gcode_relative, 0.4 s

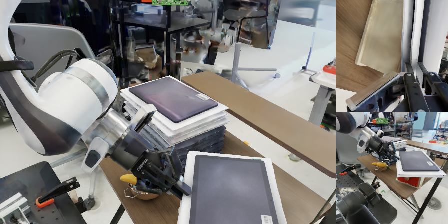R 507 -112 132, 48 -67 -57, 41 -40 82, 13. Camera 240 -432 572, 50 70 -51, 81 -58 0

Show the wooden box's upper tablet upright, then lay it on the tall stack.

G91 G1 X0.0 Y-0.5 Z1.6 A0.0 B-0.2 C0.1 S0.3
